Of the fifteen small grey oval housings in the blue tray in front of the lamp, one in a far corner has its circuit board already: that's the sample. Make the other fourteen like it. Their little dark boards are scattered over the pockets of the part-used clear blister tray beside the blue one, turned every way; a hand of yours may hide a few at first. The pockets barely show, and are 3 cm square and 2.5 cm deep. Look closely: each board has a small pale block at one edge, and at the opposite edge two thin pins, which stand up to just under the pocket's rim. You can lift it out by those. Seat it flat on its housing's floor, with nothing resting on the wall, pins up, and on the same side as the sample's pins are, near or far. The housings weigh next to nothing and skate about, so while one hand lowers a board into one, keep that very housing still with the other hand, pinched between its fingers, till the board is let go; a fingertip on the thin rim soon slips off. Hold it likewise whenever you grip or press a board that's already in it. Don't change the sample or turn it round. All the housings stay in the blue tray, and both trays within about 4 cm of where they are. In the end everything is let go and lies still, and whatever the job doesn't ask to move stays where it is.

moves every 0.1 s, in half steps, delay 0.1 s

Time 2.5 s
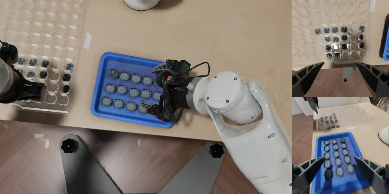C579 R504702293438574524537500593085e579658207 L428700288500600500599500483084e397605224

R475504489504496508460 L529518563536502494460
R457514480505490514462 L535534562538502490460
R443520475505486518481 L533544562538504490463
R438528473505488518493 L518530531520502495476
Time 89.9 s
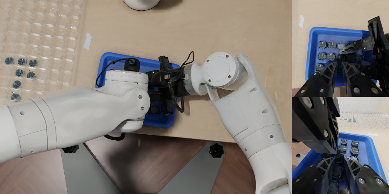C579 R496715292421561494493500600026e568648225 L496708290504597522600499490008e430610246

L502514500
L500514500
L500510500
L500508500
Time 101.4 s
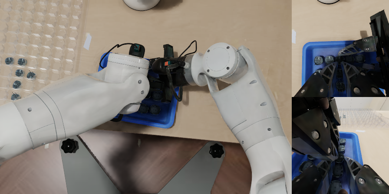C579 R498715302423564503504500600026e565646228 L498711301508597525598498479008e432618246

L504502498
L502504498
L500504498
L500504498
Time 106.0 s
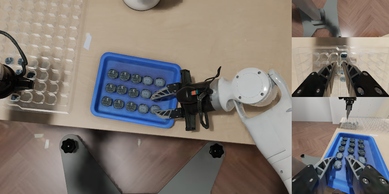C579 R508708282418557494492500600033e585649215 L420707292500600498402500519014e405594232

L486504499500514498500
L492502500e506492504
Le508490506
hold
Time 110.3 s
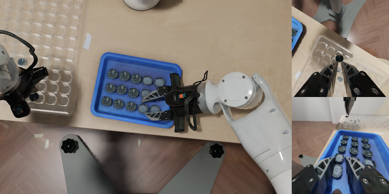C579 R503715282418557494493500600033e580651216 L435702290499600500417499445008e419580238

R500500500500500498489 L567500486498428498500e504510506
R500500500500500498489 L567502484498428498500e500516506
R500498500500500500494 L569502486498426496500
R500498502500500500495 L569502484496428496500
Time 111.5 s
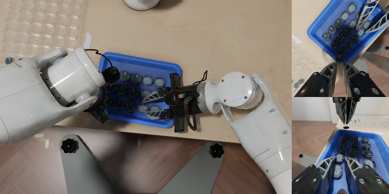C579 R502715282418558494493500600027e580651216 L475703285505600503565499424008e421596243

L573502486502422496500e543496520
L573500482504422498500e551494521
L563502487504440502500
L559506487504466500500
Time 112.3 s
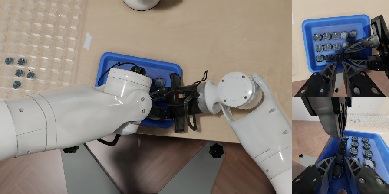C579 R503715282418558494493500600027e580651216 L496705281505599511596499473008e432600247

hold
hold
L506502498
L512504495
L514506493
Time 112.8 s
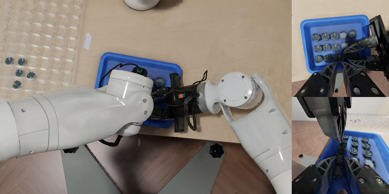C579 R502715282418558494493500600027e580651216 L497705281505599511596498473008e433600248

L512506493
L510508495
L512508497
L512508497
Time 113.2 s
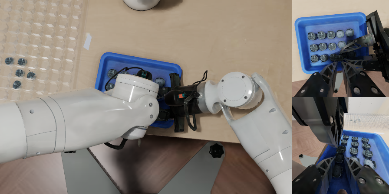C579 R502715282418558494493500600027e580651216 L500707280505599511596498473008e434602248

L510508497500498500500e502520500
L506510498e500522500
L506514498
L502512502
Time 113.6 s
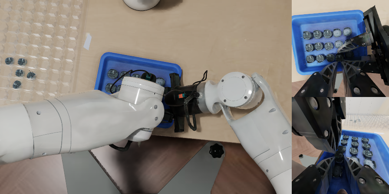C579 R502715282418558494493500600027e580651216 L501709279505599511596499474008e435604248

L502512502
L500512502
L498510500
L500508500
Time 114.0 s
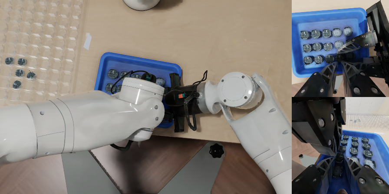C579 R502715282418558494493500600027e580651216 L501711279505599511596498474008e436606249

L502506502
hold
L504500500
L506500500
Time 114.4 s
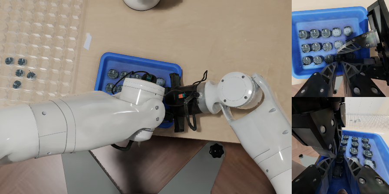C579 R502715282418558494493500600027e580651216 L502711279505599511596498474008e437606249

L504502500
L502504500
hold
L500502500
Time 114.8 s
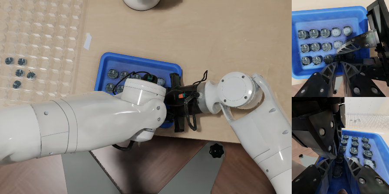C579 R503715282418558494493500600027e580651216 L502712279504599511596499474008e437606249

hold
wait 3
L500502500500500500507
L500500500500500500507
L498500500500500500505
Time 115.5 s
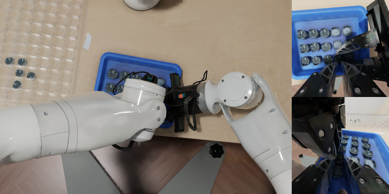C579 R502715282418558494492500600027e580651216 L502712279505599511596499474013e437606249

hold
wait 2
L500490500
L500480500
L494472504
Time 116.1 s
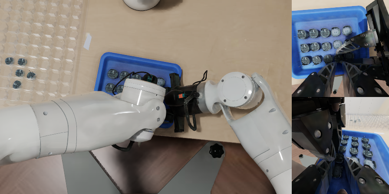C579 R502715282418558494493500600027e580651216 L502710279505599511596498474014e436605249

L488472505
R500500500500500500514 L470478510
R500500500500500500506 L457484514502498500500
R504488504 L425492524504496500500e435502479
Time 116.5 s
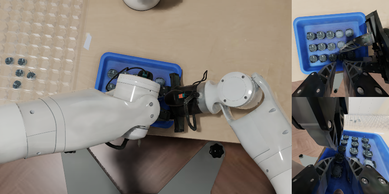C579 R502715282418558494493500600035e580651216 L497706281505599512597498474014e430603247

R506478508 L403498527504496500500e420506470
R514468507 L389502530504494498500
R518462503 L386502532506496500500
R523476519500512500500 L378502535506494502500
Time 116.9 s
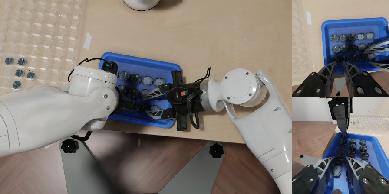C579 R505709282418557494492500600033e583650215 L475706288505598516597499476014e416603240

R526490535500524500500 L380500532506494500500
R528502537500528500500 L378500535506494500500e433512447
R526506537500526500500 L376500537506494500500e441516449
R515506519500514500500 L380502536506492498500
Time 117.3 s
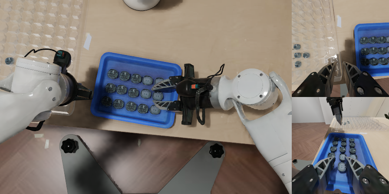C579 R509708290419557509511500599033e586649213 L451706295506598521598499479014e403603231

R506502504 L378502537506492500500
L382504532506494502500
L387504530504494502500
L413508523502494500500
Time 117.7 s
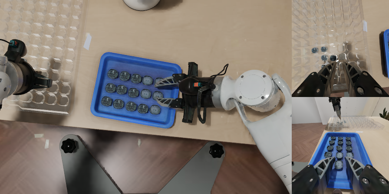C579 R510708291419557510512500599033e586650212 L428706302506596526598499481014e397604225

L435510517502496502500
L466508506
L486504501
L496502498
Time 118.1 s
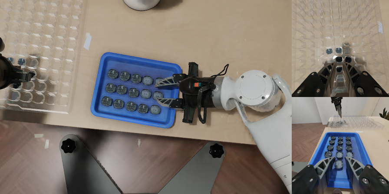C579 R510708291419557510512500599033e586650212 L420707305505596527599500483014e396604223

L496500498
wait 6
R494502500 L500504500
R488504501 L500508500
R484506501 L500510502
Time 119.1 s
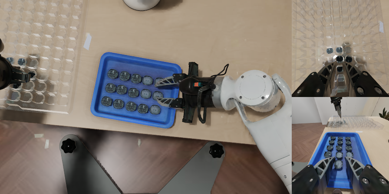C579 R509708291419557511513500599033e586650212 L419708304504596527599500483014e396605223

R486508501 L502510502502502498500
R488508501 L502508502
R488508501 L500508500
R488508501500502498500 L500510500
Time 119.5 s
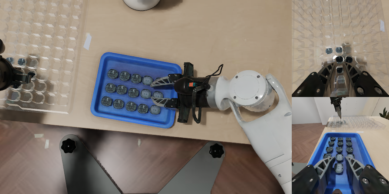C579 R507710291419557511513500599033e584651213 L419709304505596527598500482014e396605224

R488510501 L502510500
R488510499 L502510502
R490512499 L502512502
R494512500 L502514502
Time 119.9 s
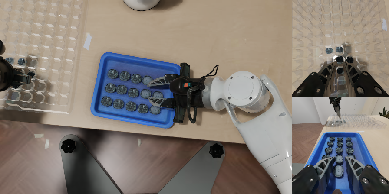C579 R505711292419558512514500599033e583651213 L419711304505596527598500483014e396606224

R496508500 L502510500
L502504502
hold
hold
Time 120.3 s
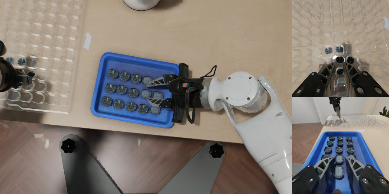C579 R504713292419558511514500599033e582652213 L419713304505596527598500482014e397607224

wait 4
R500504500 L502500500500500500492
R500510500 L502500500500502500492
R500512498
R500512498
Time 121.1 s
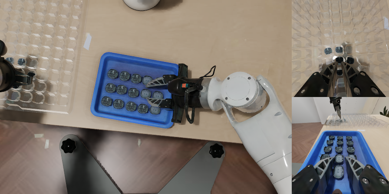C579 R504714292419558511514500599033e582652214 L419713304505596527598500482008e397606224

R500508498 L500484500
R500504498 L500470500
L498452502
L500444502
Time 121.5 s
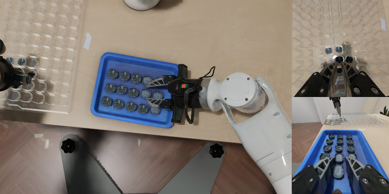C579 R504715292419558511514500599033e581652214 L419708304505596526598500482008e396605223

L520458501
L540476498
L571492488
L595496487
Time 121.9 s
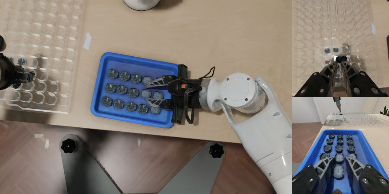C579 R504715292419558511514500599033e581652214 L426702303504596527599500483008e396603223

L615498482
L619500482500506498500
R500500500500500500489 L621500482500506498500
R500500500500500500489 L617500480502504498500
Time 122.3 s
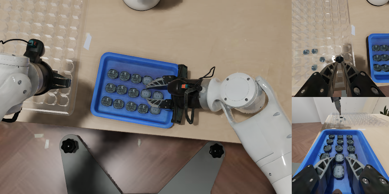C579 R504715292419558511514500599028e581652214 L450702300506596527598499482008e402604230

R500500500500500500494 L621500480
L619502478500506500500e548528537
L621502480e554532537
L623502479
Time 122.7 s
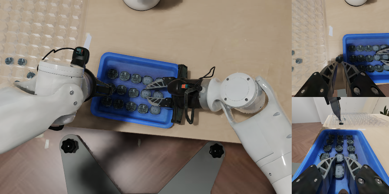C579 R504715292419558511514500599025e581652214 L474703295506596527598500480008e412607238

R500500500500500500507 L613500482502504496500
L603502484
L577506488
L558508493e539526512
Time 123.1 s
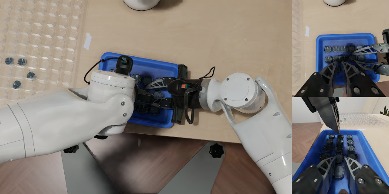C579 R504715292419558511514500599025e581652214 L495704291508596528597498478008e423611244

L524506501e516520503
L510502499
L500498504
hold
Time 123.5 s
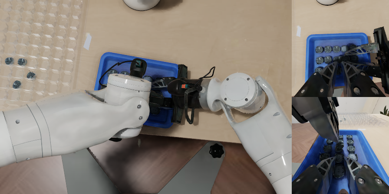C579 R504715292419558511514500599025e581652214 L498704291508596528598498478008e427613245

hold
L506500500
L510504497
L514506495
L510506497
L510506497
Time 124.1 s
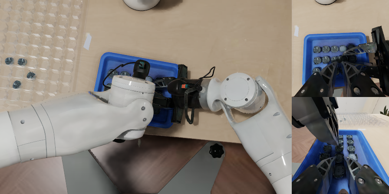C579 R504715291419558511514500599025e581652214 L501705290508596528597498478008e428614245

L510508497500498500500
L512508497
L510508497
L506510500
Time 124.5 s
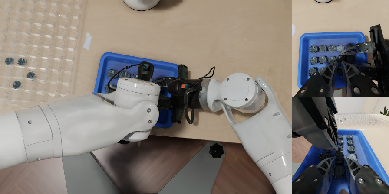C579 R504715291419558511514500599025e581652214 L503707290508596528598498479008e430615246

L504514500
L504514500
L502514498
L500512500
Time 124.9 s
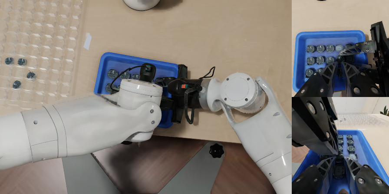C579 R504715291419558511514500599025e581652214 L503709290508596528598498479008e431617246

L500512500
L502510500
L502506500
hold
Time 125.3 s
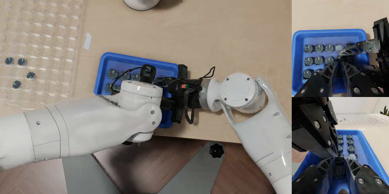C579 R504715291419558511514500599025e581652214 L504711290508596528598498479008e432617246

L504500502
L508500500
L504502500
L502504500
